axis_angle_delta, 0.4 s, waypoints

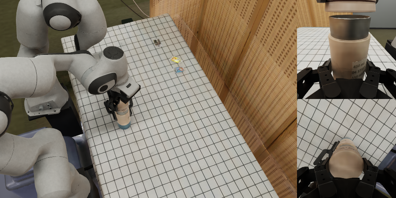R 301 -13 195, -1 0 -100, -85 -52 1, 61. L 301 -11 81, 1 -97 -26, -100 -1 0, 60. Camera 198 -645 1218, 18 51 -84, 94 -34 0

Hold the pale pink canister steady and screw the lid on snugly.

right position: 0.0 0.0 -1.2; rotation: 0.54 0.83 -0.12 0.2; gripper: 2.1
left position: 0.0 0.0 0.0; rotation: 0.93 -0.14 -0.33 0.1; gripper: 2.0
